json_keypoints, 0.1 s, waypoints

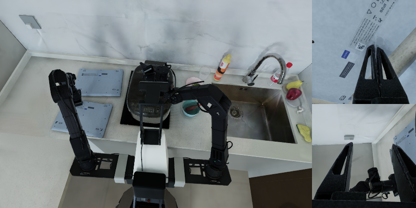R 386 63 323, 80 56 -21, -13 -18 -97, 45. L 311 464 39, 1 2 -100, 93 38 2, 0. Camera -166 -22 988, 47 1 -88, 5 -100 2
{"right": {"points": [289.6, -3.9, 348.6, 390.0, 69.0, 354.7, 381.5, 57.3, 291.7]}, "left": {"points": [309.7, 461.7, 159.2, 320.3, 467.5, 39.4, 301.8, 459.9, 39.1]}}

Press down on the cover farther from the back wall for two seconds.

{"right": {"points": [289.4, -3.1, 349.7, 390.5, 68.9, 355.5, 381.9, 56.7, 292.2]}, "left": {"points": [309.8, 460.1, 148.0, 319.1, 465.5, 28.1, 300.6, 457.9, 28.0]}}
